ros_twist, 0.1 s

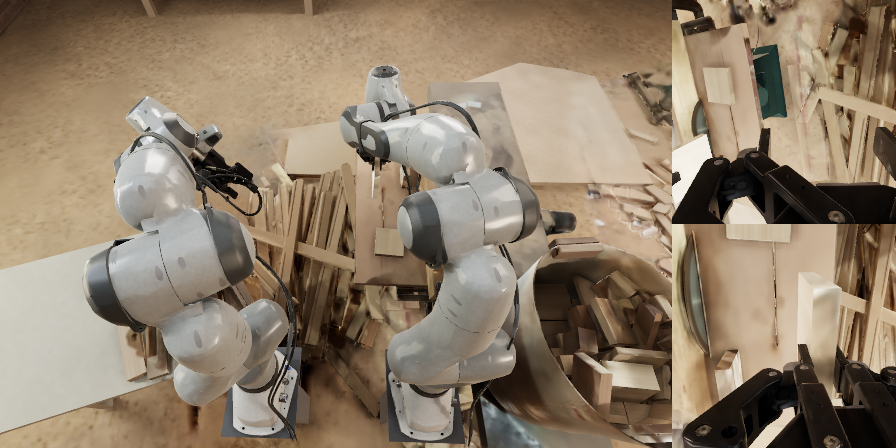R 594 -102 237, -2 -2 -100, 4 100 -2, 18. L 440 281 299, -8 -52 -85, 14 84 -53, 80. Camera -153 -11 1127, 51 3 -86, 3 -100 -2

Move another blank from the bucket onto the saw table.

right_twist: {linear: {x: 0.047, y: 0.040, z: -0.273}, angular: {x: -0.02, y: -0.04, z: 0.11}}
right_gripper: {position: 0.000}
left_twist: {linear: {x: 0.000, y: 0.000, z: 0.000}, angular: {x: 0.00, y: 0.00, z: 0.00}}
left_gripper: {position: 0.080}
